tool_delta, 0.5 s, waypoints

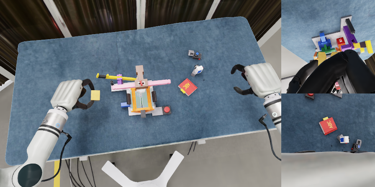R 336 583 273, -51 83 24, -21 -39 89, 46, tips -20 92 116, -35 129 136, -30 86 77, -42 86 60, -61 81 54. L -173 606 223, 68 72 15, 0 -21 98, 35, tips 11 92 115, 33 121 142, 31 83 84, 45 84 67, 61 81 58. Camera 760, 0 93 36, 100 0 0

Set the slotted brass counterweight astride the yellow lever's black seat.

R500500500500500500507t500501499i500500500r500500500 L471560504490509490465i500500500
